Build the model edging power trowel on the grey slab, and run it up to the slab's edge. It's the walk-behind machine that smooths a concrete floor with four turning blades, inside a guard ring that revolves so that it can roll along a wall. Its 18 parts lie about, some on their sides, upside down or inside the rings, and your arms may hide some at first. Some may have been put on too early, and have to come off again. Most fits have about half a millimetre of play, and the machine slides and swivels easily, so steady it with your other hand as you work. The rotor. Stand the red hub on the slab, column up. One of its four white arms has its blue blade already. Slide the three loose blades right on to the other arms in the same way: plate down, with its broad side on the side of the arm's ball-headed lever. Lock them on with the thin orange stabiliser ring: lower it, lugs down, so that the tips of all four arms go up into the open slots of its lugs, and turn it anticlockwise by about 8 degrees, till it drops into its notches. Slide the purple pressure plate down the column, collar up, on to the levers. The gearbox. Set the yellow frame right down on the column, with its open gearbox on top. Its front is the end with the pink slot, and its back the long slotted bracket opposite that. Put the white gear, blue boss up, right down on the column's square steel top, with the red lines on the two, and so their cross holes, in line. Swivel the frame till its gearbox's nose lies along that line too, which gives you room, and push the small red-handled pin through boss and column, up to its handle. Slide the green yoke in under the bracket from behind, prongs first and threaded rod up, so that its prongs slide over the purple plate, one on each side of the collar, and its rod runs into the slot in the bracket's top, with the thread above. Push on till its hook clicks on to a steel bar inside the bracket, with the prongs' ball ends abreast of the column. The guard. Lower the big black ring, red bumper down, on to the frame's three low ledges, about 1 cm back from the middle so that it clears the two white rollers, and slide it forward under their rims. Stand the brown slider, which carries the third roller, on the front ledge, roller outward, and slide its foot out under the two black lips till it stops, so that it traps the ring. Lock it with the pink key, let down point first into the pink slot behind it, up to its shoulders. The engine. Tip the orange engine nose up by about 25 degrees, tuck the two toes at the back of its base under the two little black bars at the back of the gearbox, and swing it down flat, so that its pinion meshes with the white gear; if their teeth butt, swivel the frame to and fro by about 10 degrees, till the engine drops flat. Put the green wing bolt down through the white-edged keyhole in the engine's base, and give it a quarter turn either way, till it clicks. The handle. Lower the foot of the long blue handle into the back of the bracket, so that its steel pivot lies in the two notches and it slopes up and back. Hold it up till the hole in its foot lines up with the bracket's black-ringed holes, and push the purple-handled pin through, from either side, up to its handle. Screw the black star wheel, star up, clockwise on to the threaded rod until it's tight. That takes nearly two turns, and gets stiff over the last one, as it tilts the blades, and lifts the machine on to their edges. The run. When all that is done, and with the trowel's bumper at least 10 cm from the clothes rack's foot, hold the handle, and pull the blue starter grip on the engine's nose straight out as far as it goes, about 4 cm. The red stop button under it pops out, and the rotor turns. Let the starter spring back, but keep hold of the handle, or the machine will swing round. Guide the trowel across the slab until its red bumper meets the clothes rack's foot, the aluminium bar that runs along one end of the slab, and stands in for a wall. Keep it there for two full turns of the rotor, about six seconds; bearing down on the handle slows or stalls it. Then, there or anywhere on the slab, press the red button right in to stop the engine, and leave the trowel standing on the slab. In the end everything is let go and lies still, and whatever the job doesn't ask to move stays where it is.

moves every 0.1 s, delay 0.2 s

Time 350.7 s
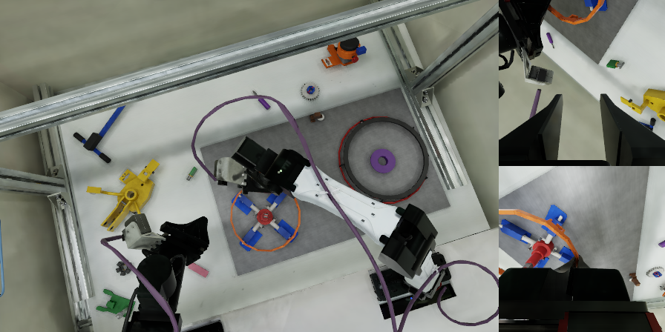C579 R509723283472596503506499600004 L470691257505556582434564461043

R498504501
R497497501
R498496501
R500496500
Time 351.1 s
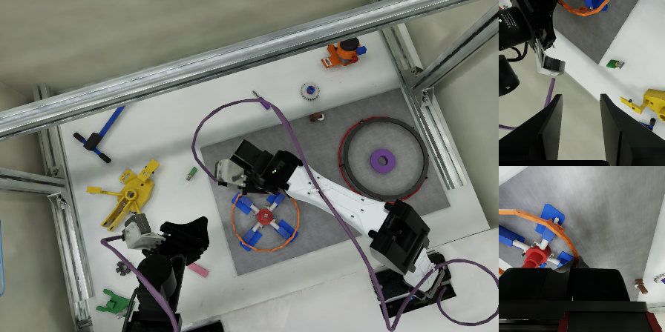C579 R510729283475597501507501600004 L470690257505556582434564461043

R500496500
R500496500
R500496500
R500496500
R500496500
R500496500
R500497500
R500497500
R500497500
R500497500
R500497500
R500497500
R500497500
R500497500
R500497500 L504502500502504502506
R499497501 L508504500503507504506
R499497501 L514508500506513507505
R499497501 L519509501508518510500
